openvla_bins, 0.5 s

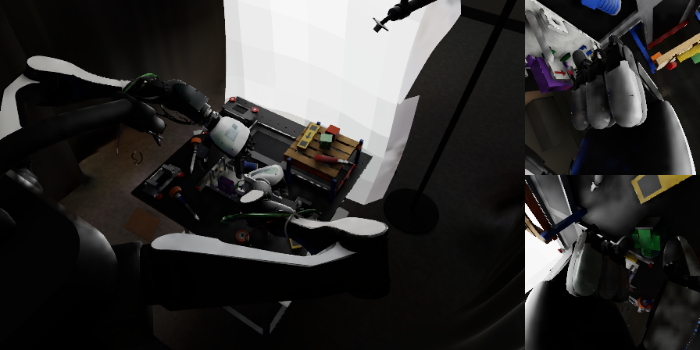R 11 92 1044, -25 60 76, -13 76 -64, 46, tips 36 106 71, 37 36 77, 23 74 6, 39 72 -7, 54 70 -19. L -109 -17 1124, -22 94 28, 96 26 -9, 80, tips 31 -126 77, 34 -21 81, 19 -74 13, 34 -73 -1, 49 -73 -14. Camera 899, 0 -64 -77

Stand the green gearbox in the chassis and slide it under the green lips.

126 133 137 128 128 128 141 128 128 128 128 128 128 128 128 128 128 128 128 128 128 128 128 128 128 128 128 128 229 128 128 128 128 128 128 128 128 128 128 128 128 128 128 128
